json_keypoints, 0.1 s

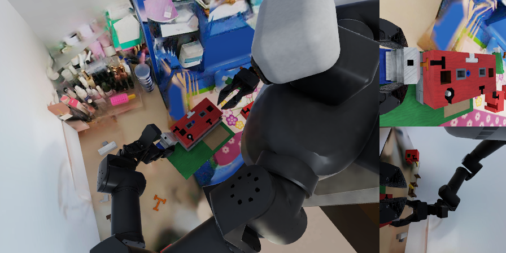R 200 -70 217, 25 97 0, 97 -25 0, 15. L 329 106 52, -19 -65 -74, -96 29 -1, 52. Camera 111 304 1000, 17 -30 -94, -86 -51 0
{"right": {"points": [169.5, -186.4, 216.7, 182.7, -65.8, 217.2, 217.0, -74.8, 217.3]}, "left": {"points": [352.0, 183.8, 140.9, 294.7, 116.4, 52.2, 363.7, 95.7, 52.7]}}

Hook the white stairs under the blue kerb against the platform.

{"right": {"points": [169.6, -186.4, 216.8, 182.9, -65.8, 217.2, 217.2, -74.8, 217.2]}, "left": {"points": [349.7, 179.4, 142.0, 313.0, 110.2, 49.7, 343.4, 101.0, 50.0]}}
